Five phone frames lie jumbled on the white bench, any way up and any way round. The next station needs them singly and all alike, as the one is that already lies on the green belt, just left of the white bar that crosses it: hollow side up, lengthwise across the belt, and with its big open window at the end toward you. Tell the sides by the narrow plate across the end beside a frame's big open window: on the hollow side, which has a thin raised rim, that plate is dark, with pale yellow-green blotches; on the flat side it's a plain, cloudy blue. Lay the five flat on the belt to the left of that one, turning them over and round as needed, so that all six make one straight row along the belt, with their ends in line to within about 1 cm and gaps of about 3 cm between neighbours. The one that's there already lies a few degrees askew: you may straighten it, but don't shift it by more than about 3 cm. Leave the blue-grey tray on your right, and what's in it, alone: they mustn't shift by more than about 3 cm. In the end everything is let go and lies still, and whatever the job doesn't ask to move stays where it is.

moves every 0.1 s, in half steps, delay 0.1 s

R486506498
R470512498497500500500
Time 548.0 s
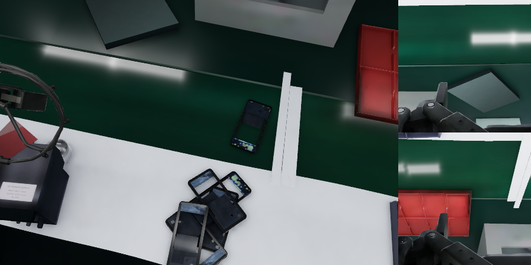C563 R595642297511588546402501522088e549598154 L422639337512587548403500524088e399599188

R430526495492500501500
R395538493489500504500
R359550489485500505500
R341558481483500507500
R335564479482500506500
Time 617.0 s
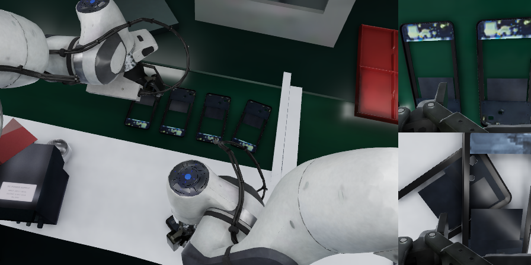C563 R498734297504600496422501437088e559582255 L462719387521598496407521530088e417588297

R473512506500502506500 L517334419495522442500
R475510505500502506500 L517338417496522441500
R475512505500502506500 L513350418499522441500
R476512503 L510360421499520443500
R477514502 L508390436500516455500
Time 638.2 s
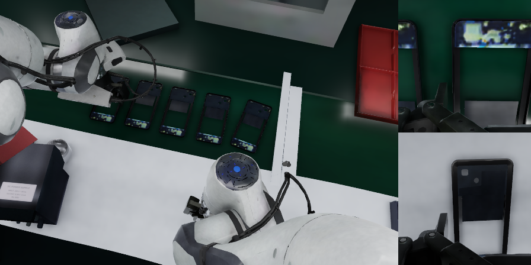C563 R508726299494600499405495532088e548574232 L431738396502600501402502519088e418596306

R501570520501498487500e397542530 L608360448485458466500
R500550521499498492500e421536521 L620350438480450459500
R497534521500498494500 L614348424476444455500
R497522521 L602350419471440454500
R498516517 L582356412467438453500
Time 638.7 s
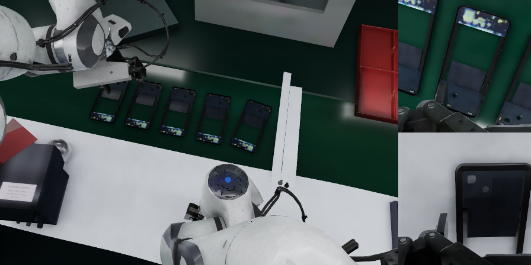C563 R509735300498600499405498531088e535579236 L451715391523597495403522489088e418587296

R500514516 L567360410463438452500
R501516514 L545366409458438453500
R499516513e463516503 L529368409456440454500
R499518513e459518501 L512380413456446456500
R501520508 L503388418456450459500
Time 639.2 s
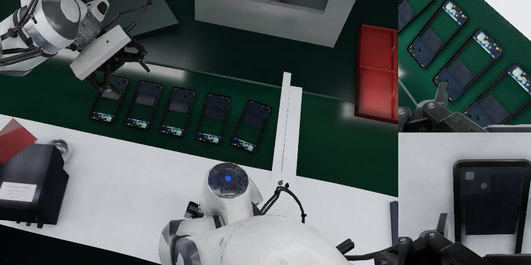C563 R509735301498600500405498531088e533580236 L461692379551585487425537445088e416579284

R500520503 L498412432465462467500
R500520500 L499432443475472473500
R501514498 L507454458486484480500
R500512497 L515466471493490486500
R497508495 L518474476498494487500
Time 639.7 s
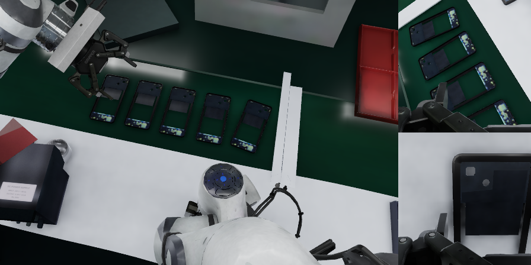C563 R509738302500600501405500530088e528582236 L458681372565574483443533425088e414576276

R497506495 L520474480499496489500
R495504496 L520474480501498490500
R495504496 L517474480501498490500
R495504496 L514478483502498491500
R498504496 L509484487502500494500
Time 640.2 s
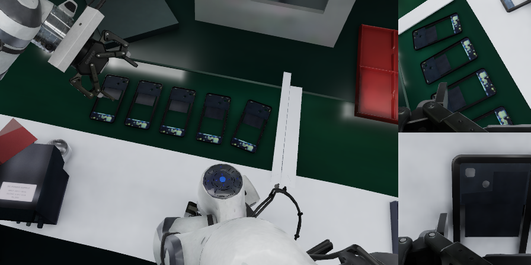C563 R509739302500600500405500530088e528582237 L459679370567572483446533423088e414576275

L504492490
L501498496
hold
L500504503
L500504506
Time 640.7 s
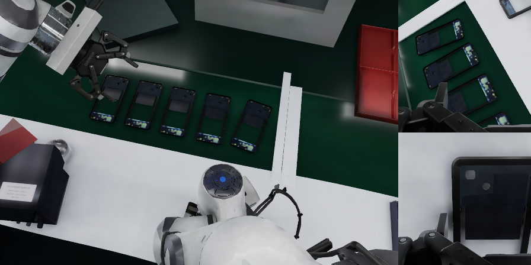C563 R509739302500600500405500531088e528583237 L460677368569571484446535423088e414575272

L500504506
L500504506
L500504506
L500504506
L500504506
L500502506
L500502506
L500500506
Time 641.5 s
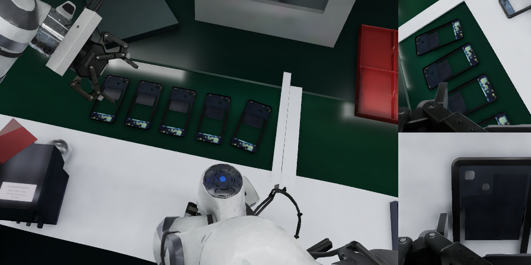C563 R509739301500600499405500530088e528583237 L460678368569571484446535423088e414575273

L502498507
L502496507
L500498506
hold
hold
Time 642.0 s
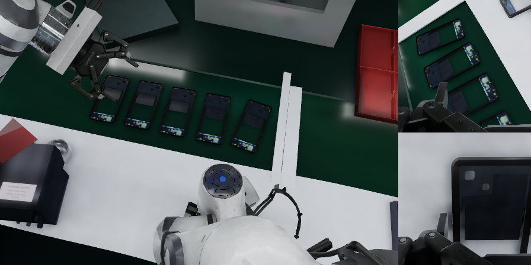C563 R509739301500600499405500530088e528583237 L460677369569571484446535424088e414575273

hold
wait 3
R500498500500500500460
R500498500500500500460
R500498500500500500460
R500498500500500500460
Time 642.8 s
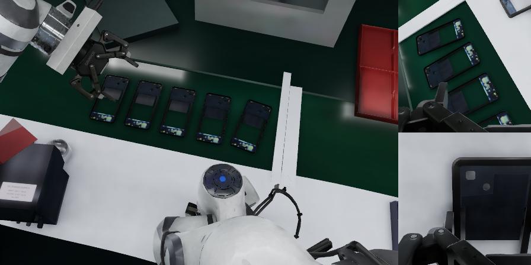C563 R509739301500600499405500530077e528583237 L460678369569571484446535423088e414575274

R500498500500500500460
R500498500500500500460
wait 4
R500496500
R500492500
R502470501502498501490 L507492492495496496500
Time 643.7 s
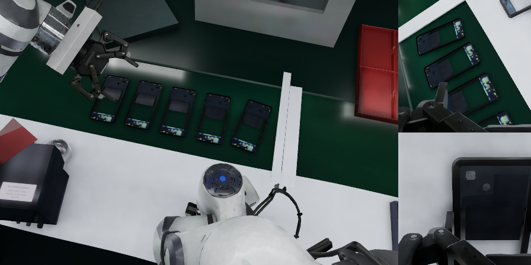C563 R509739302500600499405500530077e529582237 L460678369569571484446535423088e414575274

R502452501502496504490 L513486488491492492500
R506416505504488517490 L535470472479484482500
R509388505505480528490 L550456458468478472500
R519366506510466543490 L565442440458474463500
R524352503512454556490 L573436428450470460500
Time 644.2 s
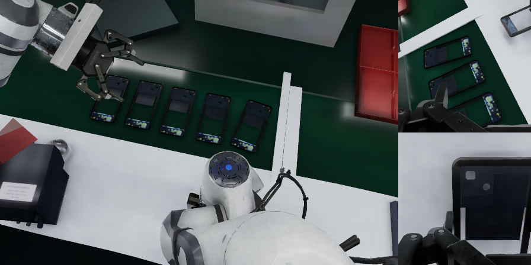C563 R510729307497600504403496522077e538578234 L467673366577561482455532417088e414575273

R526350501519448564490 L581432419445472457500
R523350504525446566490e803502435 L588430414443474459500
R516356506530446566490e796534431 L597428409440478459500
R506362505535446567490 L606428409439480460500
R492370506540446567490 L607434410441486464500
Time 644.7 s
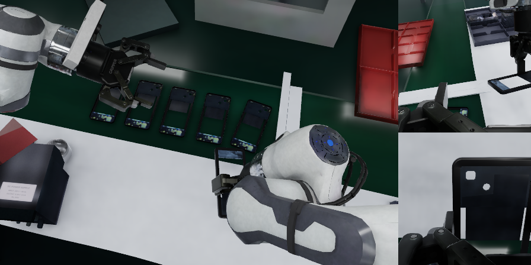C563 R518704315463592510407465488077e580574227 L484659355594527478475510404088e415574271

R487374512546448563490 L602442413445488468500
R484378518553452562490 L577456429457492476500
R483382522555456558490 L554468444468494482500
R482386530559460560490 L526480464481496491500
R483386535562462559490 L507488477489496498500
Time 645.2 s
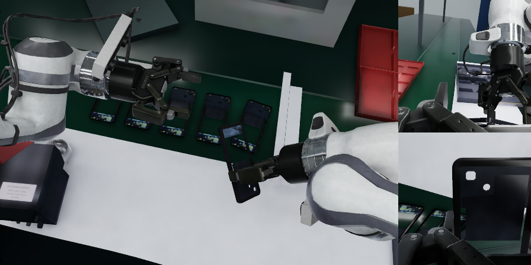C563 R521686320430570517433445449077e617592219 L502650343597501477478486403088e418573269

R482388542565466559490 L499492486492496501500
R482388545568470559490 L498492487494496500500
R481392547571474559490 L498492487494496500500
R482396548572480557490 L496492486496496502500
R483402547571486556490 L496494486
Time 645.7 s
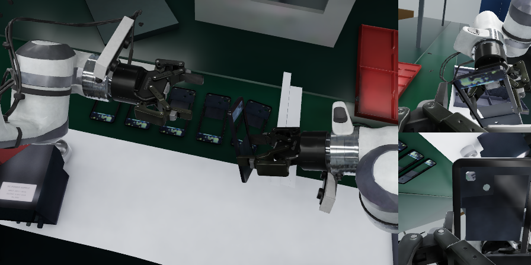C563 R520674328409537521463456418077e638621219 L502649342597500478478483404088e418573268

R485406545568490553490 L498496487
R488416538554494544490 L498498493
R492424530542498537490e507620517
R499436520527500524490e502568507 L500502503
R504446511518502513490 L500504506
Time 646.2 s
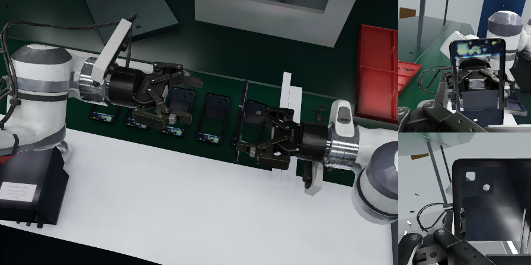C563 R517666335402505521478477405077e644651224 L502648340598500479479482404088e418572264

R505454504510502506490 L502504507
R504460501507502504490 L503504505
R506460500507502504490 L503504505
R504460501507504504490 L502504504
R506464500506504502490 L502504504
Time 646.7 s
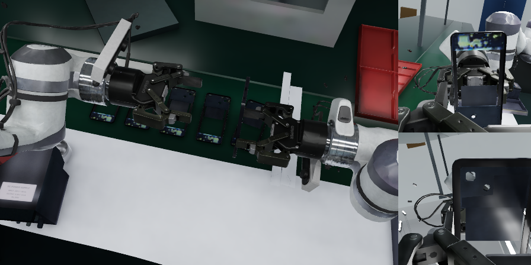C563 R517664336402501521479481404077e644654225 L502649340598501479480482404088e418572264

R506472500 L502502504
R504486498 L502502504
R504496498 L502502504
R501500496 L502502504
R500502494 L502502504
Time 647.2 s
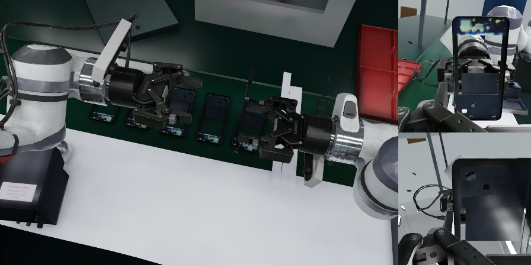C563 R518660336402500522478483404077e644654225 L502649340598501479480482404088e418572264

R497502495
R498502496 L502498504
hold
hold
hold
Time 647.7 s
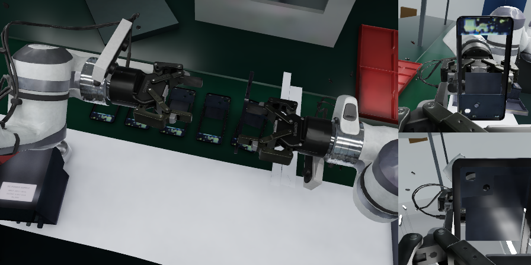C563 R518660335403500523478482404077e644654224 L502649341598500479480482404088e418573265

hold
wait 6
L508500497
L519500493
L545500488
L568500485
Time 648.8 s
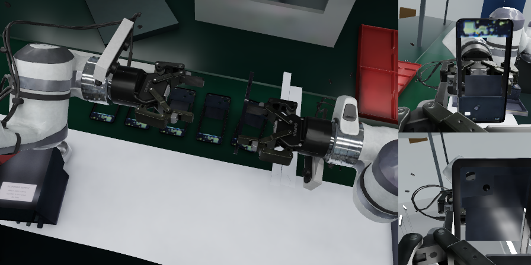C563 R518660335403500523478482404077e644654224 L503649341598500479479482404088e419573265

L584500480498500499500
L589500477
L574502482
L557502489
L538502496
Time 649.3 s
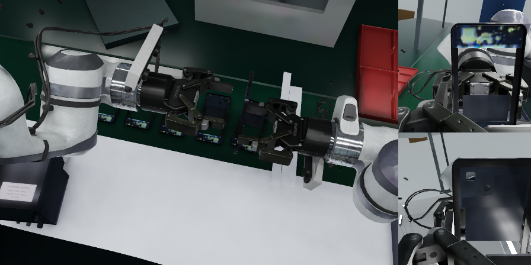C563 R518660335403500523478482404077e644654224 L518648337598499478478482404088e421573265

L524502503
L515502505
L509502505
L507502504
L507502504
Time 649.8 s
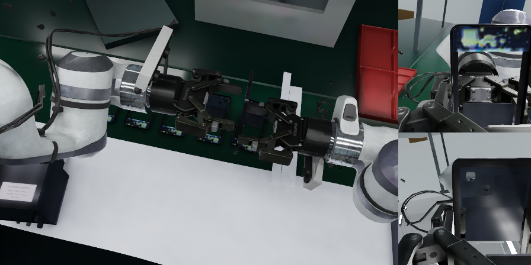C563 R518660335403500523478482404077e644654224 L521648336598499478478482404088e422573265

L506500502
hold
L502500501
L502500501
L506500500
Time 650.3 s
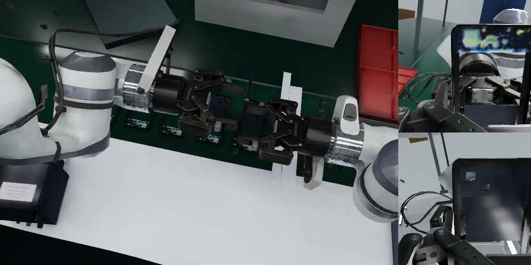C563 R518660336403500523478482404077e644654224 L523648336598499479479482404088e422573265

L508500499
L508500499
L507500498
hold
hold
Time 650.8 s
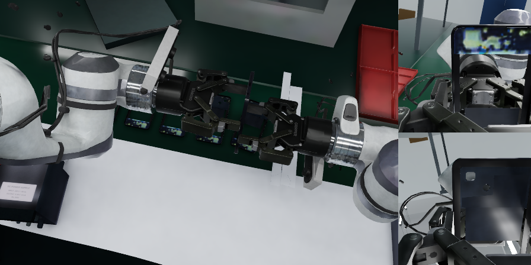C563 R518660336403500523478482404077e644654224 L524648336598499479479482404088e423573266

hold
hold
L500500500500500500460
L500500500500500500460
L500500500500500500460
L500500497500502500460
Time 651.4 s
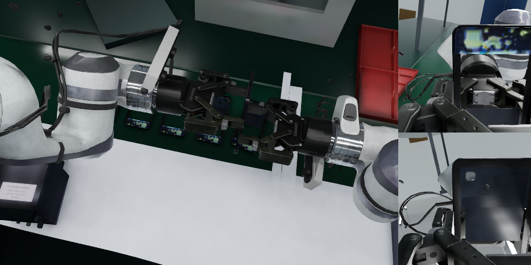C563 R518660336403500523478482404077e644654224 L524648336598499479479482404077e423573266

L500500497500502500460
L500500497500502500460
hold
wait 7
R498500499500498500514
R498500499500498500512
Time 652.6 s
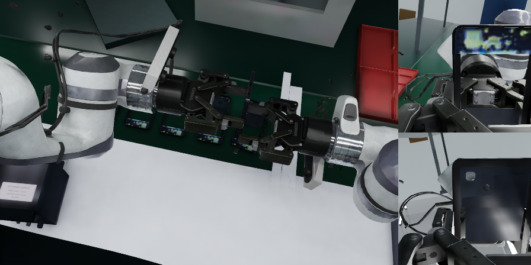C563 R518660336403500523478482404077e644654224 L524648336598499479479482404077e423573266

R498500499500498500512
R498500499500498500510
hold
hold
hold
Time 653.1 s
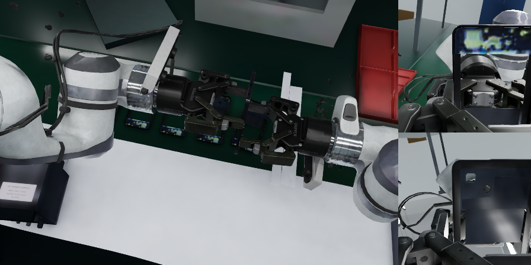C563 R518660335402500522478482404088e644654224 L524648336598499478478482404077e423573266

hold
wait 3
R510500498 L493500505
R520500496 L488500505
R547500488 L474504512506498502490
R571502479498502499500e504458432 L460508521507498504490
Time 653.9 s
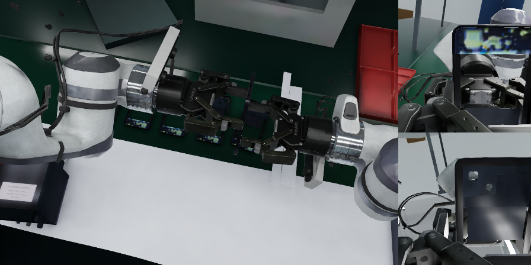C563 R519660336402500521479482404088e644653223 L524649336597499478478482404077e422573266

R605506461492502491500e501422392 L443524541522500511490
R626514443486504480500 L430538559535500517490
R643526420475504462500 L419560581554502526490
R649538404464504447500 L417574595563506531490
R645552388456506435500 L412584601569512533490
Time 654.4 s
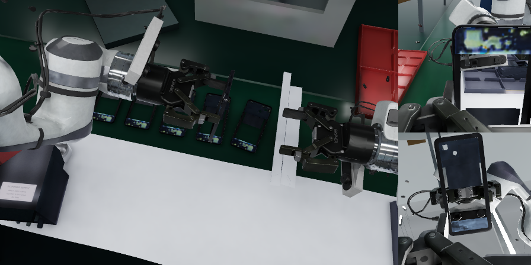C563 R539658329402503521479480404088e643647205 L512656344596516478478498403077e421573268

R636566380448508426500 L411586603571516535490
R624580375443512419500 L404588602569522536490
R620586374443514416500 L399590598569526536490
R607586383445516420500 L392590594566532536490
R597582391446518424500 L386590592564534537490
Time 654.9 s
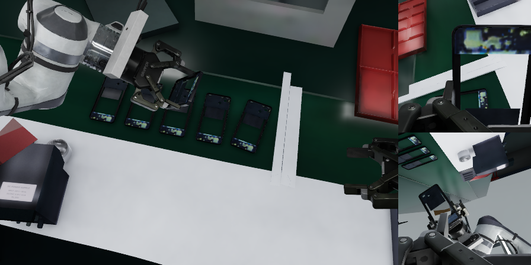C563 R566662309413545519465469412088e629620178 L493673362584550481461532414077e418576276

R571570416457518439500 L381590588559538536490
R549558437467514453500 L378588582556540536490
R527546463477510469500 L375588577552544537490
R513536479483506483500 L372588574549546538490
R506530490488506490500 L369586569545546537490
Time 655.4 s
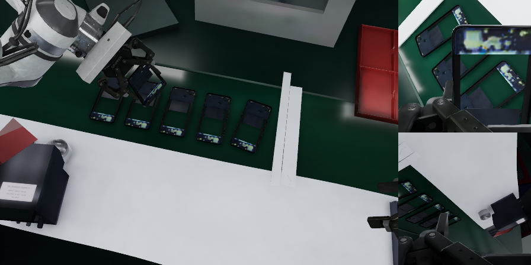C563 R578669296431571515449467421088e613605168 L468691377562577486431545443077e416580284

R505526491489504491500 L366584566541548535490
R507524492489504491500 L363584561535548536490
R507522492491504492500 L362582558532550536490
R505520494492504493500 L359582555529550536490
R504516495494502495500 L359582552527550536490
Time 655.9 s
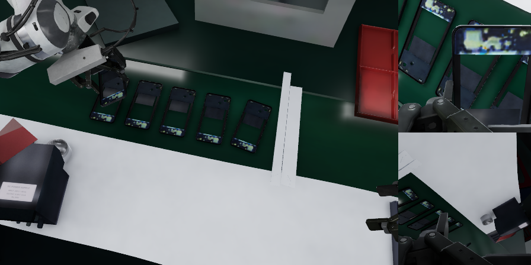C563 R578671295433573513447465422088e612604169 L440708389535593492408533479077e414584293

R504510498497502495500 L357580548521550537490
R502504501 L356580544518548537490
R502498504 L374580539515544532490
R499496504 L390580535512538526490
R499496504 L428574525508528518490
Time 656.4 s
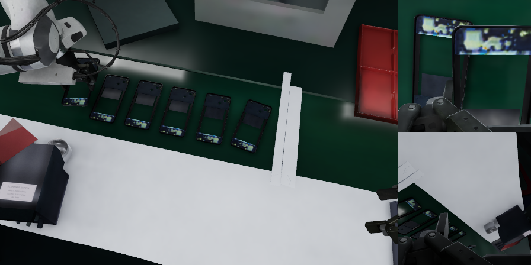C563 R579673294436576511445465424088e609601170 L412724397509600498401509512077e411591301

R497496503 L456568517505518512490
R496496502 L481552510503510505490
R497496500 L493536508500506503490
R497496500 L498518506
R497496500 L496506505
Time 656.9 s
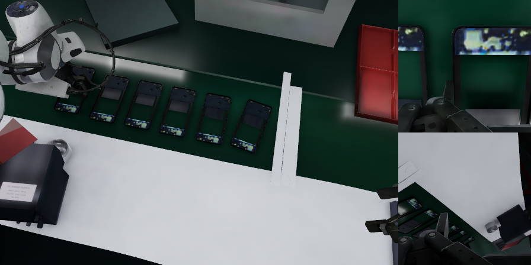C563 R579673295436576512445465424088e609601170 L405736399502600499402503521077e410597308

R497496500 L497498503
R497496500 L497496500
R497496500 L496496499
R497496500 L496498499
R497496500 L497498497
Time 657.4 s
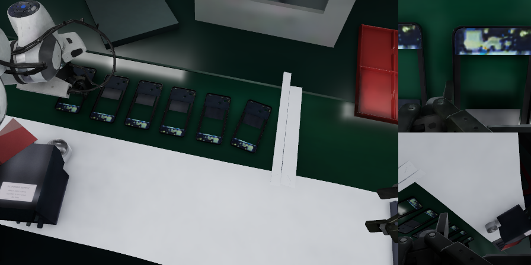C563 R579673295436576512445465424088e609601170 L405737400502600499402502521077e410598308

R497496500
R497496500
R497496500
R497498500 L501502498
L500506497
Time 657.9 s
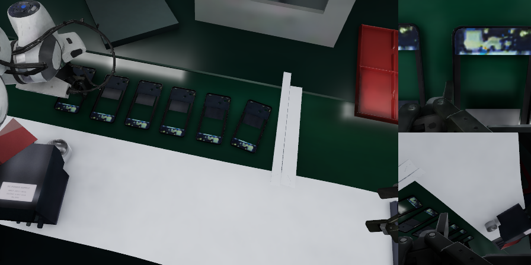C563 R579673295435575512445466424088e610601170 L405737400502600499403502522077e411598309

L500512497
L500518497
L501522496
L503522497
L501518498
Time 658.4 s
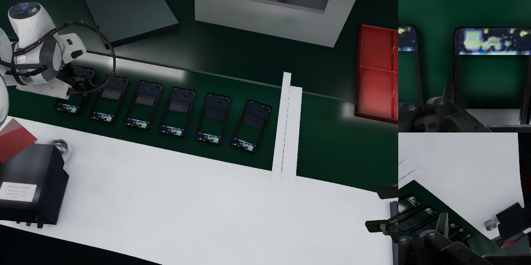C563 R579673295435575513445465424088e610602169 L405738400502600499403502522077e411599309

L501514498
L501510498
L501506498
L500506500
L500506500
L501506498
L501506498
L501504498
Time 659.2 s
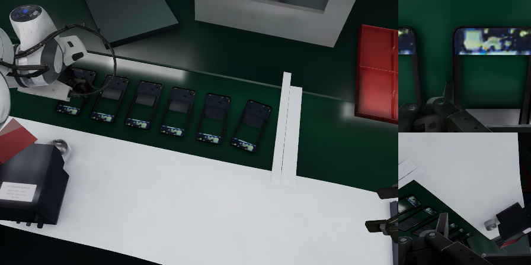C563 R578673295435575513445465424088e610602169 L405740400502600499403502522077e410600310

hold
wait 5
L500502500501500498514
L501502498501500498512
L501502498501500498512
L501502498501500498507
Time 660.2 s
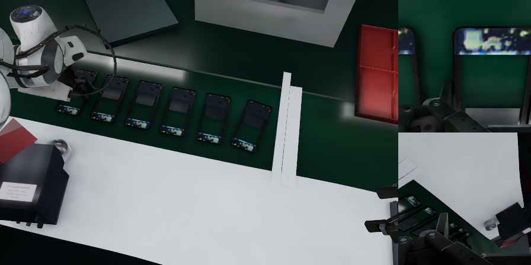C563 R578673295435575512446465424088e610602169 L405740400501600500403501522085e410600310

hold
L501492498
L501490498
L501492498
L501492498
L504492498
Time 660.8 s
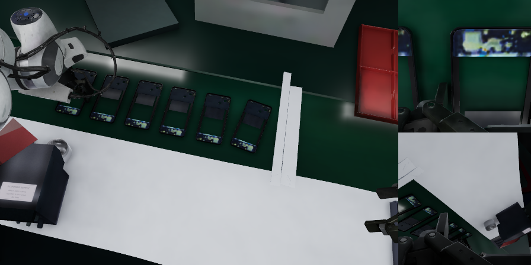C563 R578673295435575512446465424088e610602169 L404741400502600500403501522088e410600310

L504492498
L503486497
L504482495
L502460494
L502440494
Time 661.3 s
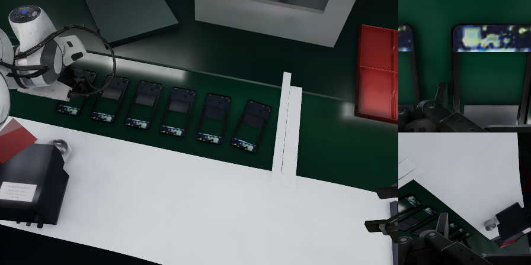C563 R578673295435575512446465424088e610602169 L404739401502600501403501522088e410599309

L502406491
L502378489
L502364489
L502360486
L502390486
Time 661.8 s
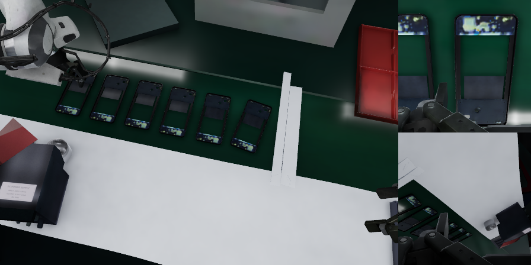C563 R578673295435575512446465424088e610602169 L405720402502600502403502522088e411591302

L501422487
L499464489
L499492492
L500508494
L500510494
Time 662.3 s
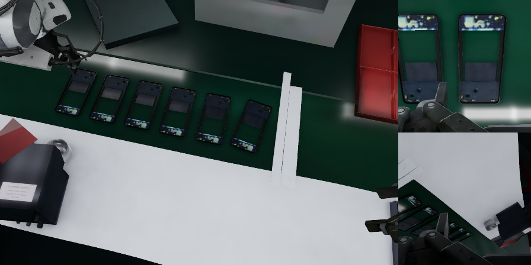C563 R578672295435575513446465424088e610602169 L405707400502600502403502523088e411585294

L498506499
L499504504
L498502506
L499502507
L499502507
L499500507
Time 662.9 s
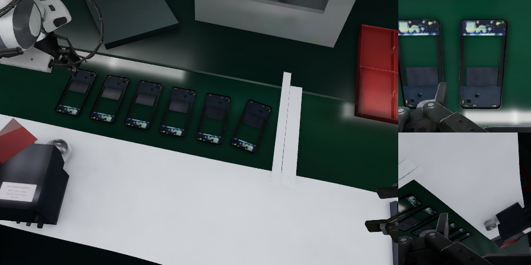C563 R578673295435575512445465424088e610602169 L405708399502600500403502522088e411585294

L499500507
L499498507
L499498507
L499500504
hold
